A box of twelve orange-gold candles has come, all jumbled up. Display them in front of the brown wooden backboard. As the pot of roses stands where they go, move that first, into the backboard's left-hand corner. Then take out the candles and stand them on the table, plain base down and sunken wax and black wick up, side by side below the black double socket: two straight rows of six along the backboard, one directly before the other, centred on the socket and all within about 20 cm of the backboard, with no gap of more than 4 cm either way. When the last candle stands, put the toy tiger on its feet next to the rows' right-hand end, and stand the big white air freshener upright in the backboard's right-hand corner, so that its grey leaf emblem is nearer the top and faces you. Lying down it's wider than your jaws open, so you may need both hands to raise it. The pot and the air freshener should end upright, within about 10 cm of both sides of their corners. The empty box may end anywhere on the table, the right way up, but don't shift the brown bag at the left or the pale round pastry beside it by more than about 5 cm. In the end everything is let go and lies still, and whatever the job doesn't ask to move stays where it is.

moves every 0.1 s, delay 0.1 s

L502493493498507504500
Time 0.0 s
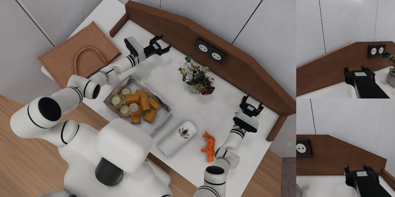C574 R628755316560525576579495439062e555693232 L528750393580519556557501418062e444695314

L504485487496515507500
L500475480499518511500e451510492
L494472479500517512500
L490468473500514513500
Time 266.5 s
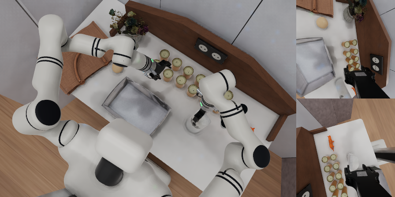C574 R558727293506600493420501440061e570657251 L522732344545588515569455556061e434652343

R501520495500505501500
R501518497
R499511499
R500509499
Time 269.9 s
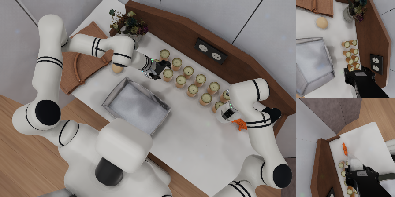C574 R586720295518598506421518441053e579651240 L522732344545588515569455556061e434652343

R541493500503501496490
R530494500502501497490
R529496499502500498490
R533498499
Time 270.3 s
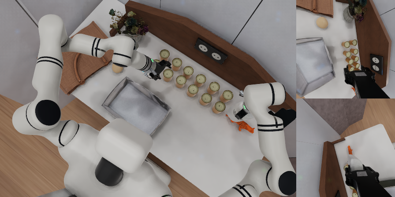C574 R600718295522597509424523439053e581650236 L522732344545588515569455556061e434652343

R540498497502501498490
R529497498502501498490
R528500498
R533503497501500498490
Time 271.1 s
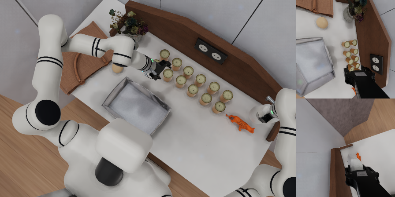C574 R624721291525596510425526439053e582649234 L522732344545588515569455556061e434652343

R525521495499500499490
R514522496
R504520501
R499519503
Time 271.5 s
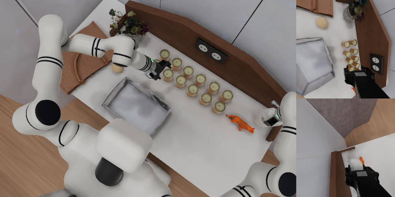C574 R630729289526596509425526439053e581651236 L522732344545588515569455556061e434652343

R501512500
R501509500
R502508501
R501509500
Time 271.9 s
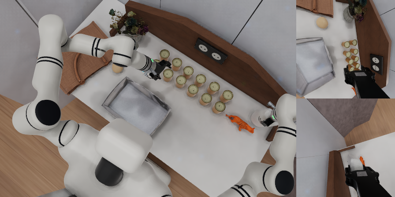C574 R630735289525596509425526439053e580654236 L522732344545588515569455556061e434652343

R501507501
R501506501
R502505501
R501505501
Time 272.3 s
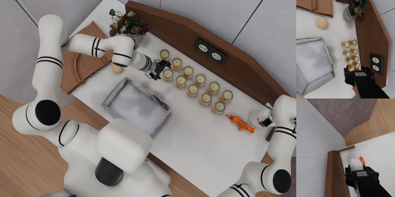C574 R630738289525596509425526439053e580656237 L522732344545588515569455556061e434652343

R501505500
R501503501
R501502500
hold
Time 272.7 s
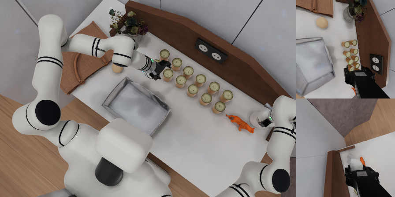C574 R630739289526596509425526439053e580656237 L522732344545588515569455556061e434652343

hold
hold
hold
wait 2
R499502499500500500514
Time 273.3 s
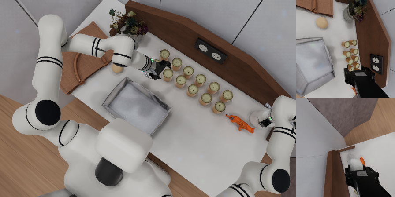C574 R630739289526596509425526439053e580656237 L522732344545588515569455556061e434652343

R498503498500500500510
R498503498500500501508
R500501498
R504498502502500498500
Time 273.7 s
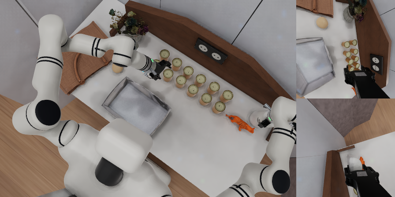C574 R630740289526596509425526439061e580657236 L522732344545588515569455556061e434652343

R506496506503500497500
R509496506503499496500
R510496506503500496500
R510497506503500496500
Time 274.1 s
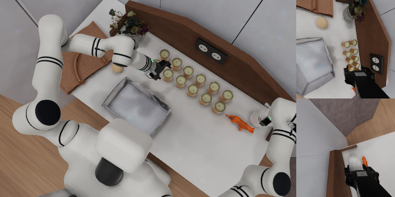C574 R632738292530594514427532440061e581657234 L522732344545588515569455556061e434652343

R511497506503500496500
R510497506503500496500
R510497506503500497500
R506499503
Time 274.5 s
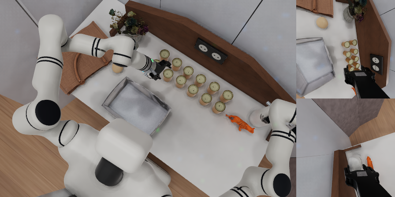C574 R636737295535592518429538441061e581658234 L522732344545588515569455556061e434652343

R503500500
hold
hold
R499496500
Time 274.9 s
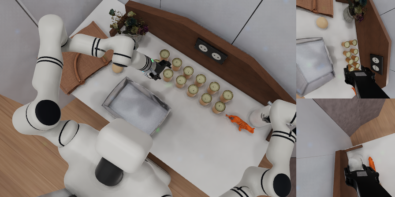C574 R637737295535592518429539441061e581658234 L522732344545588515569455556061e434652343

R498492499
R496485498
R496482496
R494477494
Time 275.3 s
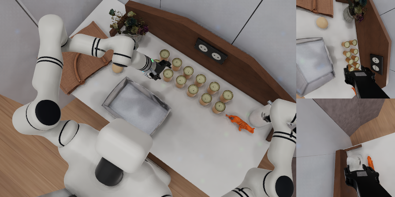C574 R635732295535592518429539441061e582656231 L522732344545588515569455556061e434652343

R493473493
R487470490
R482469487
R475469482
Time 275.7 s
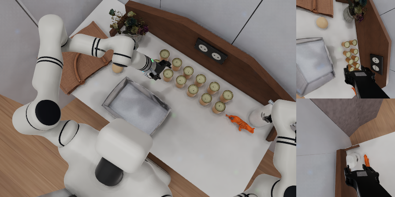C574 R629723292535592518429539442061e584652227 L522732344545588515569455556061e434652343

R471470480
R476476482
R483480486
R492489492
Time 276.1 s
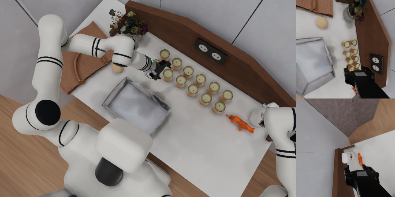C574 R618712286535592518429539442061e587648220 L522732344545588515569455556061e434652343

R499496497
R501499498
R501499498
hold
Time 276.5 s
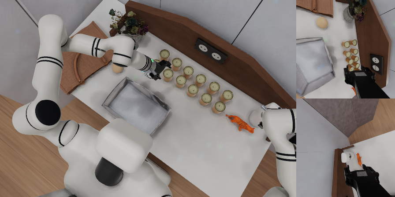C574 R617711285535592518429539441061e587647219 L522732344545588515569455556061e434652343

hold
hold
hold
hold
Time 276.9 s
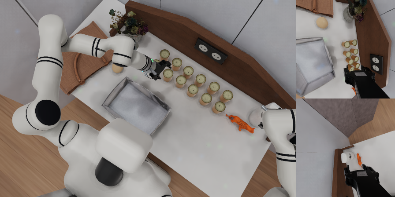C574 R617710285535592518429539441061e587647219 L522732344545588515569455556061e434652343

hold
hold
hold
hold
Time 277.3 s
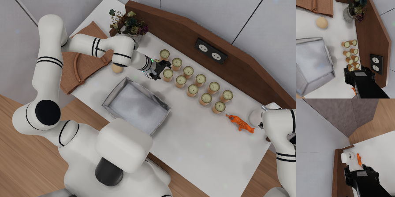C574 R617710285535592518429539441061e587647219 L522732344545588515569455556061e434652343

hold
hold
hold
hold
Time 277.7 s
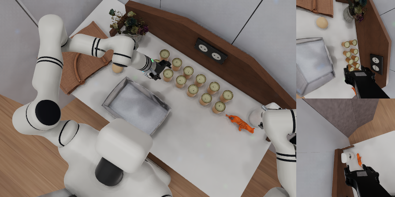C574 R617710285535592518429539441061e587647219 L522732344545588515569455556061e434652343

done
